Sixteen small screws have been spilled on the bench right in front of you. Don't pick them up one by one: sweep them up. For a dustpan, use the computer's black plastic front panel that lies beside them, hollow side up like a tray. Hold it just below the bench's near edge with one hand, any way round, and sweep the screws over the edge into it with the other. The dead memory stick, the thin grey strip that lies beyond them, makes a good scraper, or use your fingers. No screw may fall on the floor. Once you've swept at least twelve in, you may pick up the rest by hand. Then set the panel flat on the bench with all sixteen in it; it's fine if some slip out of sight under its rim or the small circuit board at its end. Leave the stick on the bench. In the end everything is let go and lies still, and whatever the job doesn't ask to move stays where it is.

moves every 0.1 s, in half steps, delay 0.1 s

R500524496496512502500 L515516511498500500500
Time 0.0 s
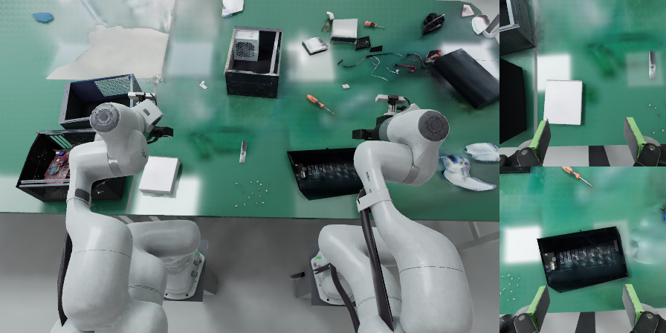C562 R598706386500587550600503494087e578665236 L415709392500588547600502498088e429663243

R498546494492524507500 L529532520494500500500
R497562492491532509494 L549550535492502501493
R499568492491536509494 L563560546490502499493
R502566494491536509495 L572566553488500499494
R502546498494526506500 L555548544490500497500
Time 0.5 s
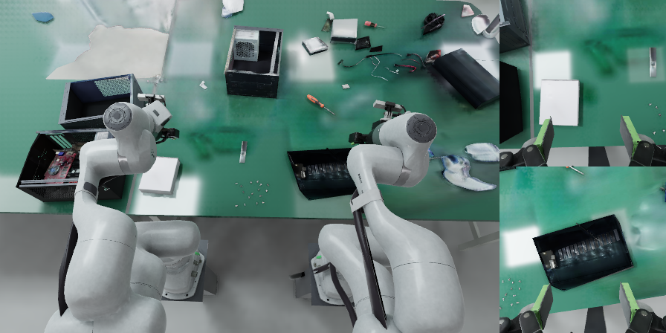C562 R597714384504589545598506480081e576665237 L421715395499590544600503497081e428659247

R500544500495526508500 L555548544490500497496
R498546502495528508500 L557548546490500497500
R496554500495532510500 L566550552490500495500
R496544502497526508500 L557538544492500497500
R498546502495528508494 L559540548490500497495
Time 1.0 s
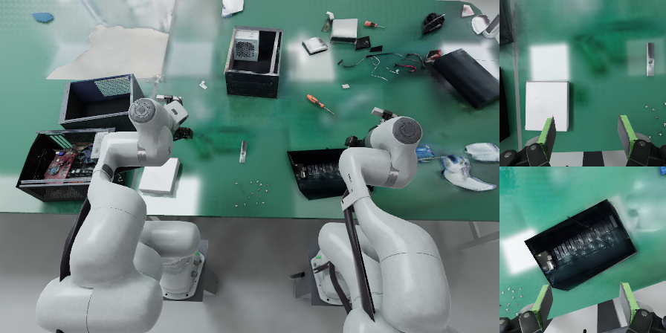C562 R597724383507592539593508464081e571663239 L430726401498592538600504495076e428650258

R498548500495530510494 L562544552490500495495
R498554500495534510494 L570550557488498495500
R500544502497526508500 L558540550490498495500
R500546500495526508500 L562544552490498497500
R498548500495528508500 L564546554490500495500
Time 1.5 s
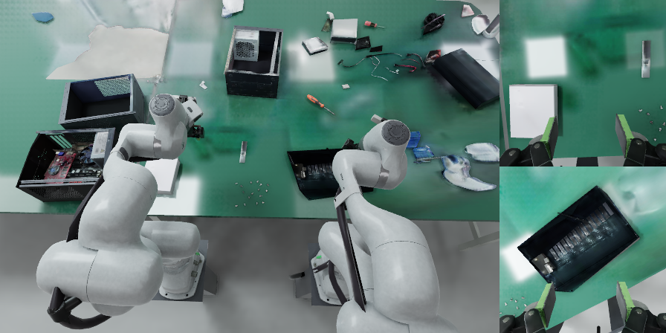C562 R597733381510594533586509449075e568660243 L438735407498595532600504494072e428643272

R496556498493532511500 L572552557490500495500
R498544502495526508500 L561542548492500495500
R498548502495528508494 L564546550490498495492
R498550502495530508494 L566550552490498497492
R498558500493532511494 L572554557488498497492
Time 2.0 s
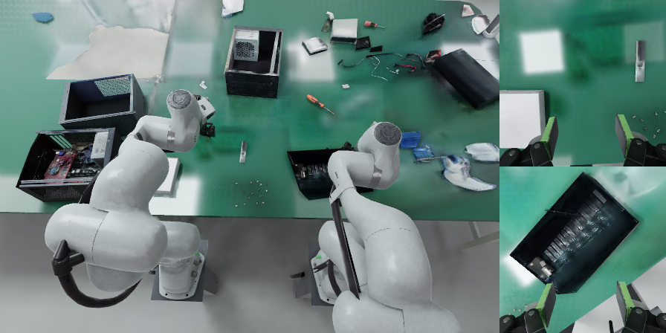C562 R596741380511596527576510436072e566656247 L447744413499596527600503493068e430638287

R498546500495526508500 L560544550492500497500
R498548500495526508500 L558548554490500497495
R498550500495530508500 L556552556490500499500
R496558498493534511500 L562556558490500499500
R498546500495526508500 L552546551492500501500
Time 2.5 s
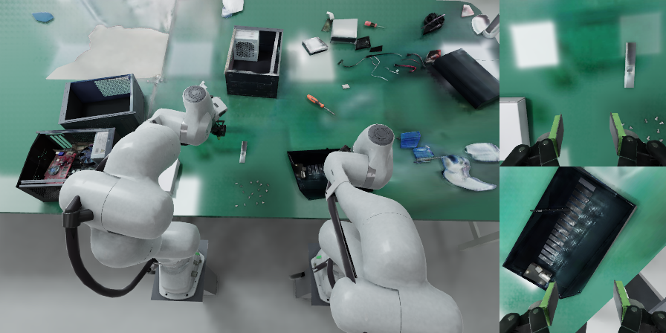C562 R595750379510597520564509423069e565652254 L457754419501598520600501493059e432637303

R498548500495526508494 L554550554492500501500
R498552502495530508494 L556552556492500501500
R496558500493534511494 L562558560492500501500
R498548500495526508500 L554546552494500500500
R498550500495526508500 L556552554492500501491
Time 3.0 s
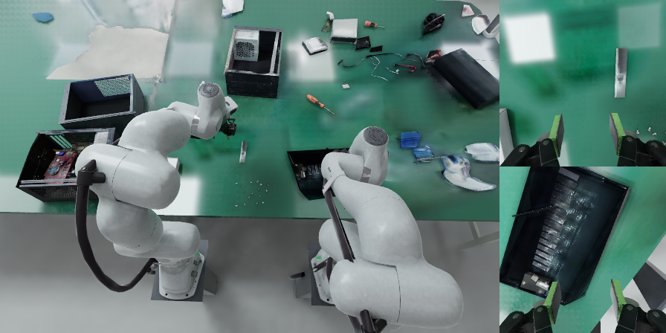C562 R595760377509599514550508414063e565647262 L467763425501599514600500492059e433639320

R496554500495530508500 L558554556492500503491
R496560498493534511500 L564560558490500503492
R496548498495526508500 L553548548492500503500
R498552498493526509494 L555552548490502503496
R496554500493530509494e505478578 L556554550490502503495
